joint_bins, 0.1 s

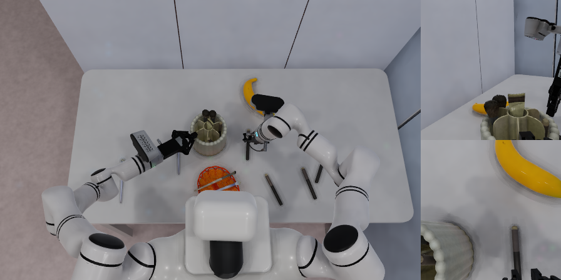R joints 51 98 -123 -73 52 74 56, 402 -129 70, 18 12 -98, -10 -98 -14, 20. L joints -28 -92 155 50 157 -46 -208, 411 66 126, 53 -81 -25, -84 -54 0, 0. Camera -35 30 1269, 35 -1 -94, -3 -100 0

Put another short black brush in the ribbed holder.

132 132 128 142 129 122 121 83 128 128 128 128 128 128 128 0
